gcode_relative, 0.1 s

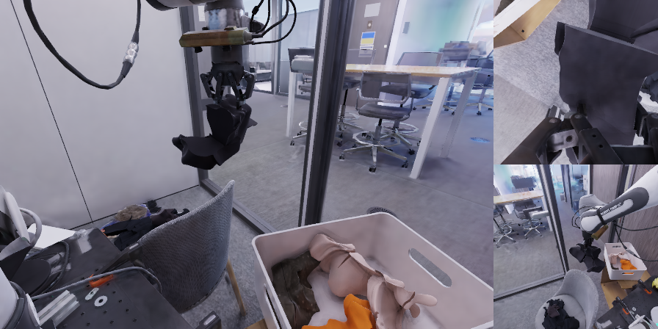R 516 170 413, -1 0 -100, -41 91 0, 45. Camera 96 -289 545, 65 63 -42, 68 -73 -3

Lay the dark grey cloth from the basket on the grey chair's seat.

G91 G1 X-8.8 Y28.5 Z-4.6 A-0.1 B0.0 C-2.2 S6.5
